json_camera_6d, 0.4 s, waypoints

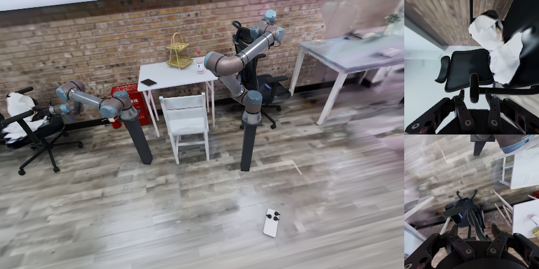R 489 -695 1552, 14 29 95, -99 -4 15, 88. L -1577 -196 1786, -98 17 -7, 8 73 68, 58. Camera 1671, -7 -73 -68
{"right": {"position": [0.489, -0.695, 1.552], "rotation": [-0.081, 0.956, -0.283, -0.987, -0.038, 0.154], "gripper": 0.088}, "left": {"position": [-1.577, -0.196, 1.786], "rotation": [-0.165, -0.663, 0.730, 0.076, 0.730, 0.680], "gripper": 0.058}}

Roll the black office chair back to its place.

{"right": {"position": [0.489, -0.695, 1.552], "rotation": [-0.081, 0.956, -0.283, -0.987, -0.038, 0.154], "gripper": 0.088}, "left": {"position": [-1.575, -0.195, 1.784], "rotation": [-0.167, -0.662, 0.730, 0.077, 0.730, 0.679], "gripper": 0.061}}
